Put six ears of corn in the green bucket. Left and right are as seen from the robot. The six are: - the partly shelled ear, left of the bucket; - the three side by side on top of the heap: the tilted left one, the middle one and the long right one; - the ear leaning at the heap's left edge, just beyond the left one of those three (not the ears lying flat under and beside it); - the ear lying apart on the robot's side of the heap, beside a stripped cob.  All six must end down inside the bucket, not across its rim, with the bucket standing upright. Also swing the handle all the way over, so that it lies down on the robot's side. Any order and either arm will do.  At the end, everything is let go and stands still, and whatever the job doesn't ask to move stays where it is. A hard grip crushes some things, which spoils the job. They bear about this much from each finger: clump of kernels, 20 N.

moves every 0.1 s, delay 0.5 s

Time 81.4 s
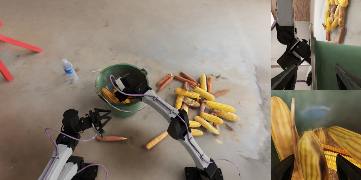C556 R476716385447573542567505574061 L470690335589514543490599489054

R543470468
R532478476
R525484483502499498500
R517492489
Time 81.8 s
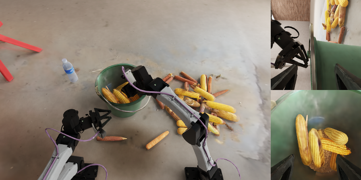C556 R489688376443568546567506574061 L470690335589514543490599489054

R513496493
R510495495
R509493496
R509493496
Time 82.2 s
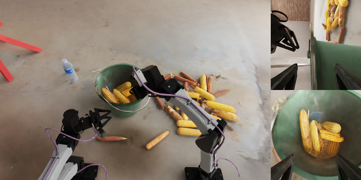C556 R501676366444569546567506574061 L470690335589514543490599489054

R509493496
R509493496
R506493497
R503496498
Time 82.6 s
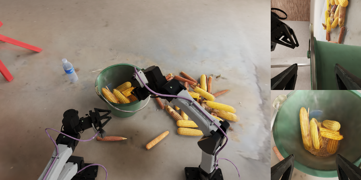C556 R502677365444569545567506574061 L470690335589514543490599489054

hold
R500504500
R500503500
R500502501
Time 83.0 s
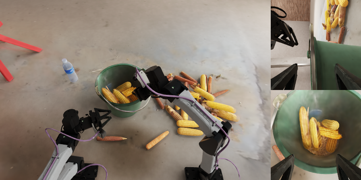C556 R504675364444569546567504574061 L470690335589514543490599489054

hold
hold
hold
hold
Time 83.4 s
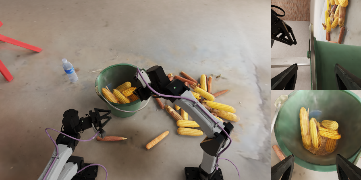C556 R505675364444569546567504575061 L470690335589514543490599489054

hold
hold
hold
hold
